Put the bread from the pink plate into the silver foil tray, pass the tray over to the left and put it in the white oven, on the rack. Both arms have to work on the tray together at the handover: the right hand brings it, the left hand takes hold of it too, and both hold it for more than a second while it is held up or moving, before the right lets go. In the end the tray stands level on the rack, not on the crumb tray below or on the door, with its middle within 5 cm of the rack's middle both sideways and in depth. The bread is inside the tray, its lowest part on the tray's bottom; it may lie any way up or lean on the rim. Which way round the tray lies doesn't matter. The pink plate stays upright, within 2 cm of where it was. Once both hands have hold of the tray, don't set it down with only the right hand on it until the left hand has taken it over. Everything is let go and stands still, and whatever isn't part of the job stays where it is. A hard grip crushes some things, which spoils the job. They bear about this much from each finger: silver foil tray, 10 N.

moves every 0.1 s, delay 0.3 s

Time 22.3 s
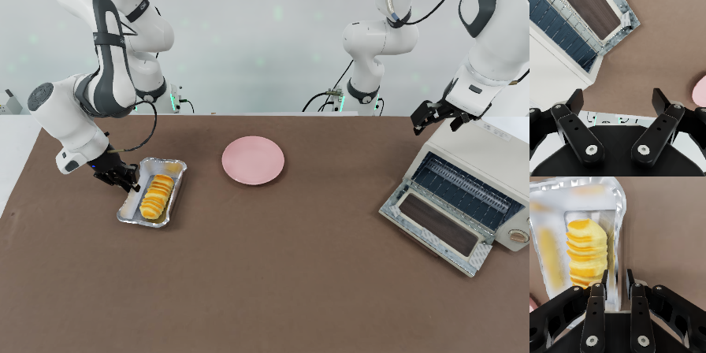C554 R415711389531595496406532514026e401584491 L605645391501598519401503487087e606585496

R505506504
R504504504
R503502503
R503501503
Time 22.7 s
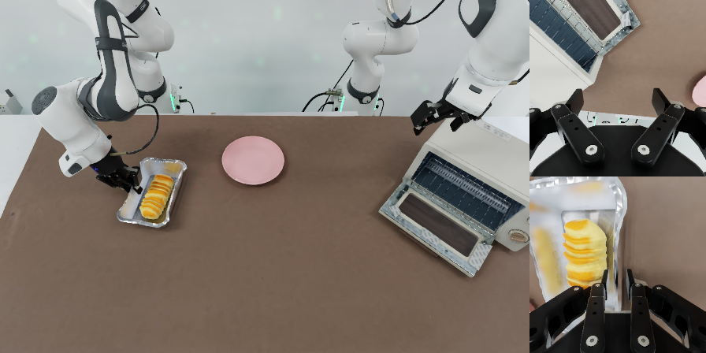C554 R416714389531595496406532514026e402584489 L605645391501598519401503487087e606585496

R503501503
R503501504
R502501503
R501500503
R499499502
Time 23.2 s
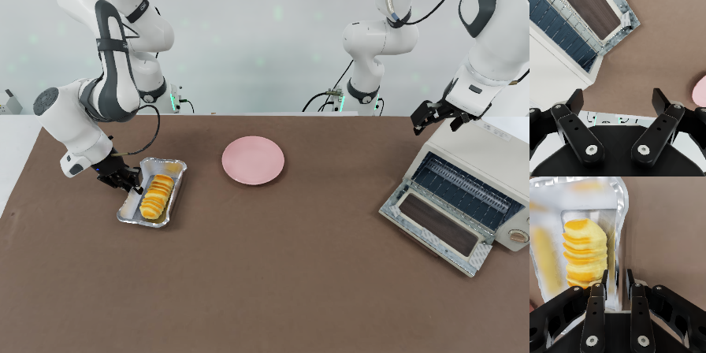C554 R417714389531595496406532514026e402584489 L605645391501598519401503487087e606585496

R499498501
R499497500
R499497500
R499497500
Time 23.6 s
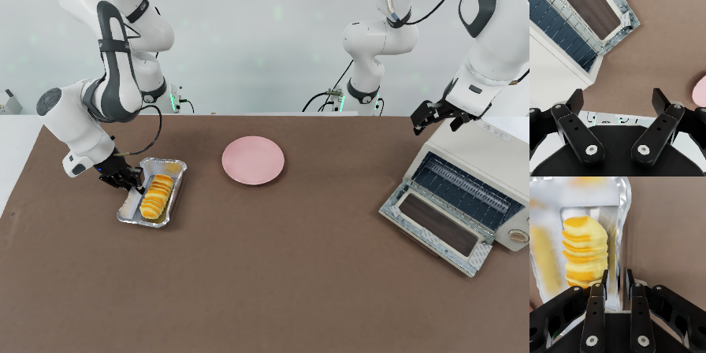C554 R417715390531595496406531513026e402584489 L605645391501598519401503487087e606585496

R499497500
R499497501
R500497501
R500497501
R500498501
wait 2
R501501502
R501501502
R501501502501500500480
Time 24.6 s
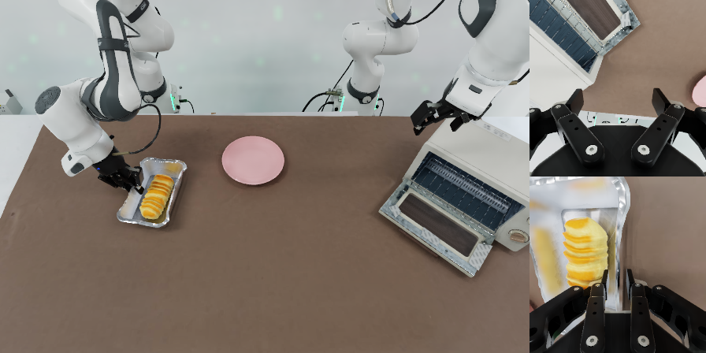C554 R417714389531595495406532513026e402584489 L605645391501598519401503487087e606585496

R501500502501500500480
R500500501501500500481
hold
hold
hold
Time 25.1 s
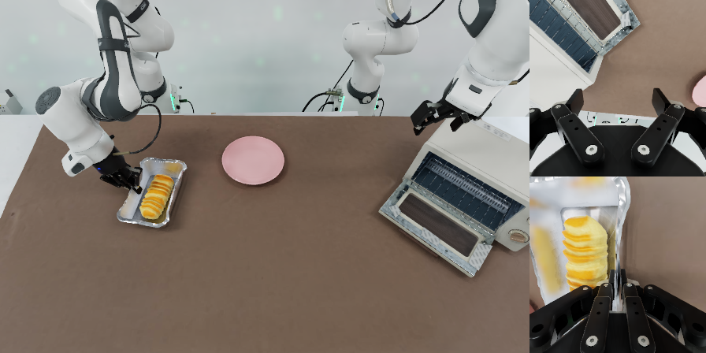C554 R417714390531595496406532513006e402584489 L605645391501598519401503487087e606585496

hold
hold
hold
hold
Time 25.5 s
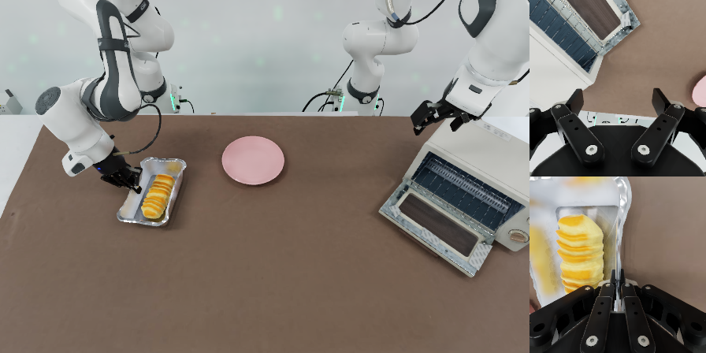C554 R417714390531595496406532513006e402584490 L605645391501598519401503487087e606585496

hold
R500496499
R500494499
R500486499
R499479499
R500471499
R501466499
R511467501500502501500
R520471502500503501500
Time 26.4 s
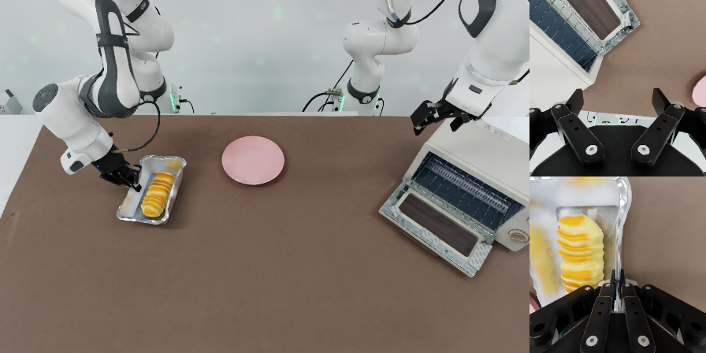C554 R418710390532595496406532513006e402583493 L605645391501598519401503487087e606585496

R532480503500504502500 L496501500500501500460
R541488504500505502500 L492502499500502501460
R538495504500504503500 L490503499499502501460
R539498504500505503500 L480506498499504502460
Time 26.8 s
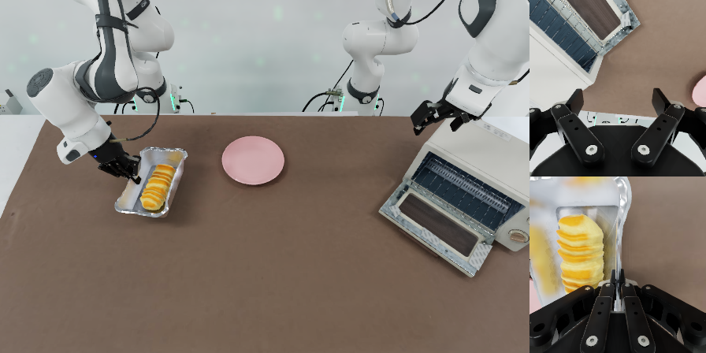C554 R422700390533594495407533516006e402582498 L605645391501598519401503487086e606585496

R539500503499505503500 L471509497498506503471
R535500502499505503500 L467510497498507504479
R536500502499505503500 L460513497498509504492
R536499502499506503500 L456515498498510505500
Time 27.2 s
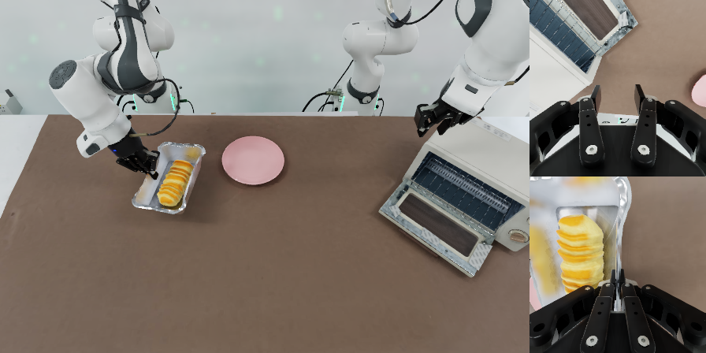C554 R435698392532595495408533520006e404582501 L602646390501598518401503489034e605585496

R536498502498506503500 L454515497498510506500
R538497501498505503500 L452516497497511506500
R540496500498505502500 L452516496497511506500
R540496500498505502500 L453516496497511506500
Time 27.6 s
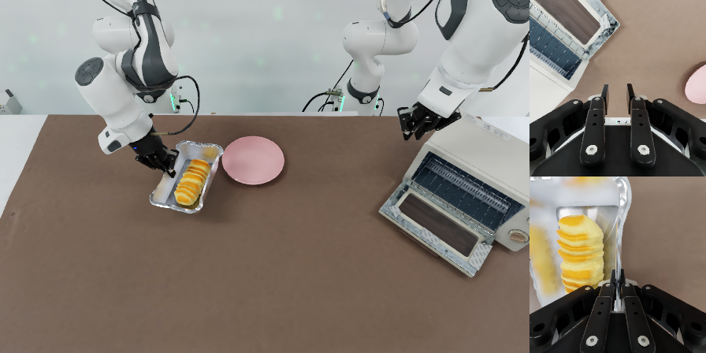C554 R447697393531595495408531525006e406582501 L590649389499599516400499497025e604585496

R541496498498506502500 L452517496498511506500
R542496497498506502500 L451517496498511506500
R542497496498505502500 L452517496498511506500
R544498495499505502500 L452518496498511506500
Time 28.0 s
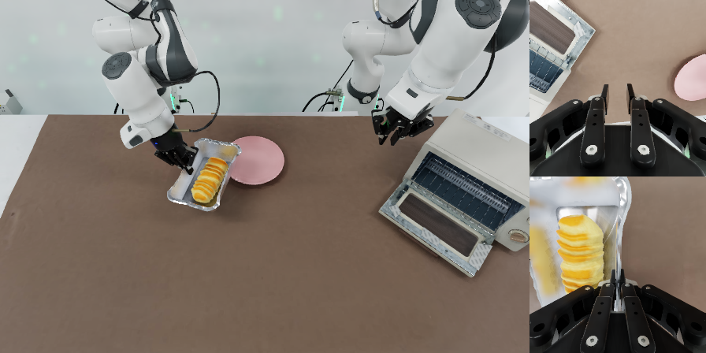C554 R459695395529595493409530529006e408582502 L577653388496599514400495507025e602586495

R546500494499505501500 L452519496497512506500
R545502493499505501500 L456519496498511506500
R548503491499505500500 L457522496498511506500
R551505491500506500500 L458524496498512507500
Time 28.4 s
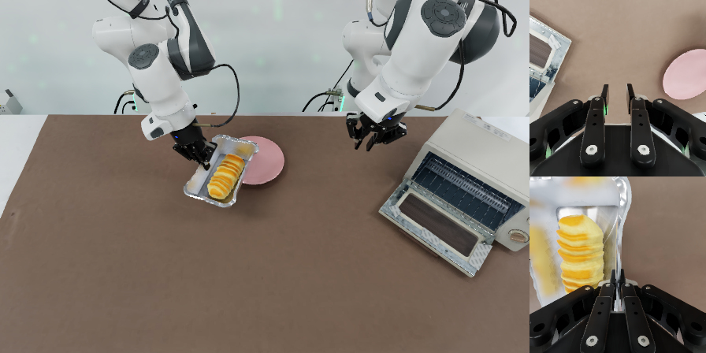C554 R471692398527596491410529533006e409582502 L563657387493599512402491518025e600586493

R548505490500505500500 L462524496498511506500
R551505490500505500500 L463526497498511506500
R551505490500505500500 L465526498497511506500
R549505490500505499500 L467525498498510506500
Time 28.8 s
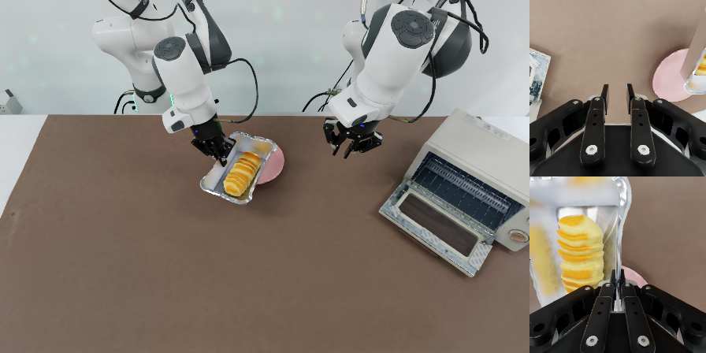C554 R483691399526596490412528538006e411582500 L551663386490599511405487528025e598588491

R539506489500503499500 L476518500498508505500
R534507489500503499500 L479515500499507504500
R530507489 L482513499499506504500
R529507490 L482512499499505504500
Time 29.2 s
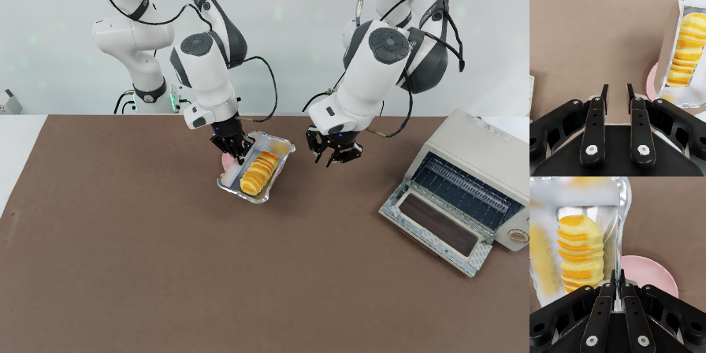C554 R494690400524596489413527542006e413583497 L543670385487599510408484537025e597589488

R528506492500502499500 L483512499499505504500
R525506492 L485511500499504504500
R523507492 L486509500499504503500
R521507492 L487508500499504503500
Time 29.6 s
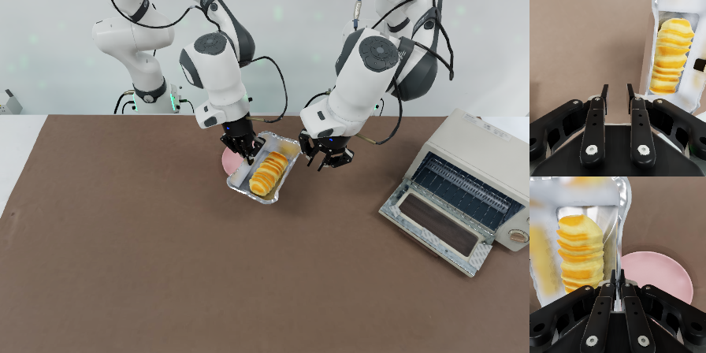C554 R500689399524596488414526544006e415584494 L539672384485598510410483541025e596589487

R521507493500501499500 L487508500499504503500
R521507493 L487508500499504503500
R519507493 L489507501499503503500
R516508493 L491506501499502503500
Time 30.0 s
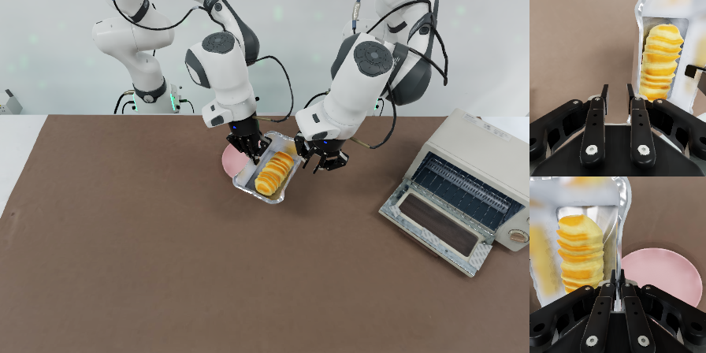C554 R503689399523596487414527544006e416585492 L537674384484598510412482544025e595590486

R513508493 L493505501
R512508493 L494504501
R511508493 L494503501
R511508493 L494502501
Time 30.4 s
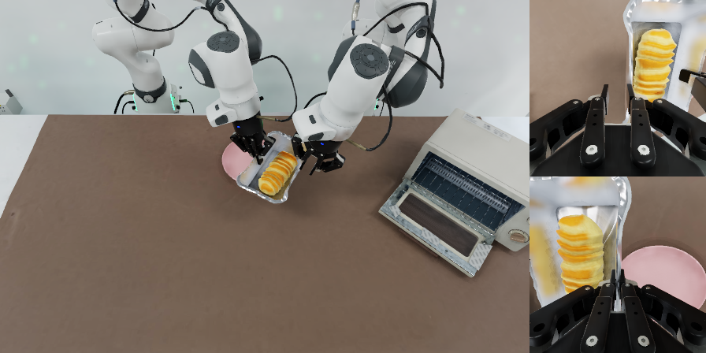C554 R505689399523596487415527545006e416585491 L535675384484598509413481545025e595590486

R511508493 L496502501
R508506494 L497502501
R505503495
R501500497
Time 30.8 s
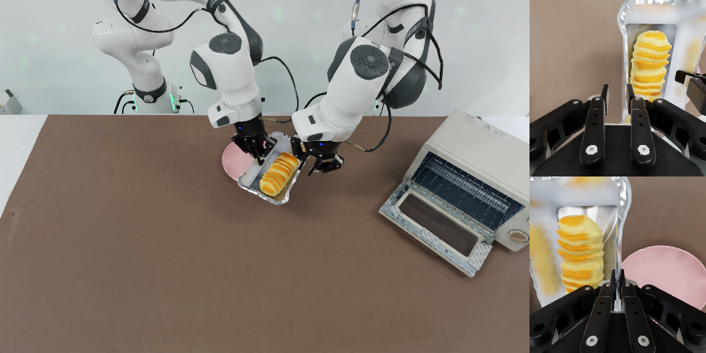C554 R507690399523596488415526545006e417586490 L534676384482598509413480546025e595590486

R498498499
R497497501
R497497502
R497498502
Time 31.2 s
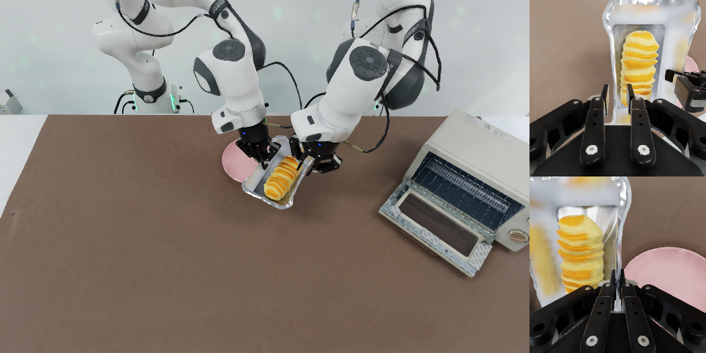C554 R509691397524596488415527545006e418587487 L534676384482598509414480546025e595590486

R496498502
R496498502
R496498502
R497498503
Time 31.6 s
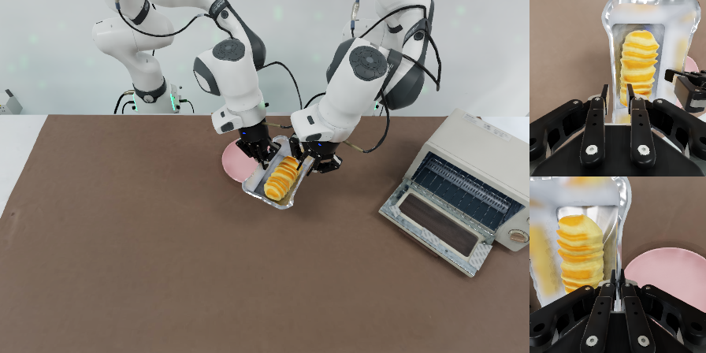C554 R509691397525596488415527545006e418587487 L534676384482598509414480546025e595590486

R497498503
R497498503
R497499503
R497500503
R498501502
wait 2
